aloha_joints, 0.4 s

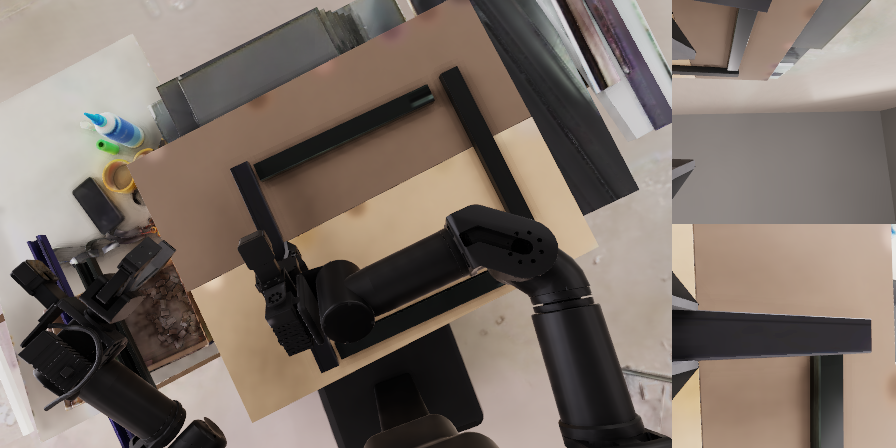R joints -79 -10 98 -104 -135 -5 -85, 419 110 86, 51 4 -86, 8 -100 0, 37. L joints -25 25 17 -89 170 65 75, 487 243 283, 50 -85 -15, 0 -17 99, 73. Camera 396 -24 919, 5 1 -100, -35 -94 -3
[-0.429, 0.443, 0.292, -1.547, 2.964, 1.137, 1.307, 0.69, -1.379, -0.172, 1.706, -1.817, -2.361, -0.088, -1.476, 0.35]

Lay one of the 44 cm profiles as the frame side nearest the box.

[-0.429, 0.443, 0.292, -1.547, 2.964, 1.138, 1.307, 0.69, -1.416, -0.149, 1.787, -1.804, -2.392, -0.146, -1.418, 0.00]
